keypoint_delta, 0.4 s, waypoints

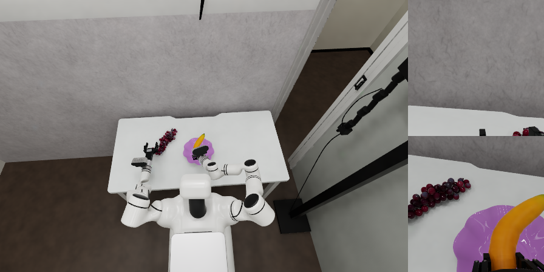R -45 1311 643, -29 71 64, 92 2 39, 38. L -358 1304 712, 3 11 99, 99 -16 -2, 63. Camera 1414, 0 86 51, 100 0 0

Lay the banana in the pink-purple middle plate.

R489507496532502513462500485
